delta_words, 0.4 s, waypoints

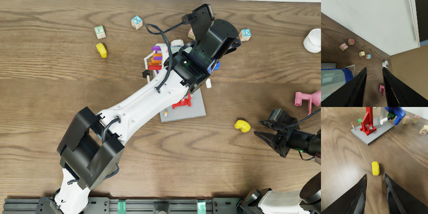R 332 776 193, -64 63 44, 56 0 83, 35. L 187 612 419, 43 44 79, 70 -71 2, 35. Camera 856, 3 95 32, 100 -4 0

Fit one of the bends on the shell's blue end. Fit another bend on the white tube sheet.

R right 1 down 8 ccw 1 tipleft 1 open 1 L left 85 down 23 away 66 tipaway 2 cw 8 tipleft 25 open 1
